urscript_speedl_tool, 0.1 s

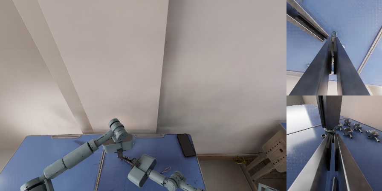R -108 835 365, -75 37 54, 58 0 81, 5. L -138 807 381, -1 100 0, -98 -1 -21, 2. Base. Camera 872, 0 66 75, 100 1 0

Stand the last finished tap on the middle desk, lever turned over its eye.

speedl(in_tool([0.000, 0.000, 0.000, 0.00, 0.00, 0.00]), a=5) # right
rq_move(255) # right
speedl(in_tool([0.000, 0.000, 0.000, 0.05, 0.02, -1.45]), a=5) # left
rq_move(255) # left
set_base([0.000, 0.000, 0.00])
